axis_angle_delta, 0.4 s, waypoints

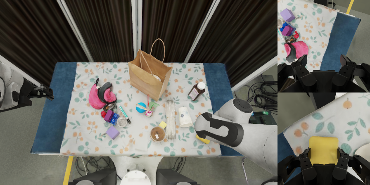R 301 -384 40, -19 6 -98, 48 88 -4, 58. L 398 379 310, 0 0 -100, -27 96 0, 80. Camera 195 -40 882, 39 2 -92, 1 -100 -2

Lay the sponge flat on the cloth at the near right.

right position: 0.3 -0.3 -1.3; rotation: -0.35 0.84 -0.41 0.9; gripper: 1.7
left position: 0.0 0.0 0.0; rotation: 0.38 -0.92 -0.12 0.1
